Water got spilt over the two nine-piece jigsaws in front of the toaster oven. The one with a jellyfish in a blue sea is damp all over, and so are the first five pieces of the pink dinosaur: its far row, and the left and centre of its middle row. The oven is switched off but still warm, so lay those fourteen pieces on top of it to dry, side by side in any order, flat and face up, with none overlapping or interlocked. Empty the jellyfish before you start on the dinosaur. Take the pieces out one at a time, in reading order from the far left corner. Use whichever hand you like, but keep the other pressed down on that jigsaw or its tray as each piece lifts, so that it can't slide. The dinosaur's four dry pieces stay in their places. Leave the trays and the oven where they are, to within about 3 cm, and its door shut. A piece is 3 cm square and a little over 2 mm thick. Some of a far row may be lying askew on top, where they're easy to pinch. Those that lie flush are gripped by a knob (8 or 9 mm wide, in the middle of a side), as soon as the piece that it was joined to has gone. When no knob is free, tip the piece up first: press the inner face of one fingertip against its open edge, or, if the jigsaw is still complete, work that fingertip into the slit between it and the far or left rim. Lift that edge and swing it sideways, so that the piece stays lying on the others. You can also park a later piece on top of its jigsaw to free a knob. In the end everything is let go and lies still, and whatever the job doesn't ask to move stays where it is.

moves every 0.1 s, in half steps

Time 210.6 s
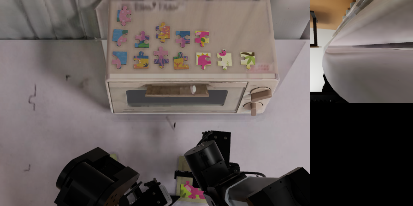C566 R538767332507588548401501512020 L518771317582538543454500589000

R504518498 L496512496496498504500
R504514498 L494512496496498504500
R504514496 L494512498496498504500
R504514498 L494512498496498504500
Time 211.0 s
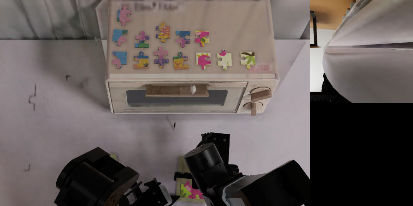C566 R538770332507588548401501512020 L518771317582538543454500589000

R504516496 L494512498496498504500
R504508496 L494512498496498504500
R504502496 L494512498496498504500
R504500498 L494512498496498504500
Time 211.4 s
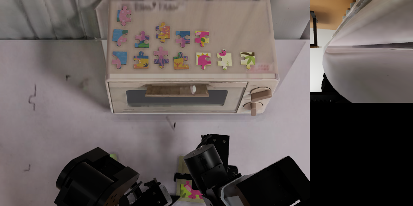C566 R538771332507588548401501512020 L518771317582538543454500589000

R504500496 L494512496496498504500
R504500496 L494512498496498504500
R504498496 L494512498496498504500
R504500496 L494512498496498504500
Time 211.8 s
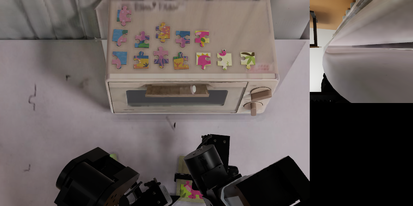C566 R538771332507587548401501513020 L518771317582538543454500589000

R502500498 L494512498496498504500
R502498498 L494512498496498504500
L494512496496498504500
L494512496496498504500
L494512498496498504500
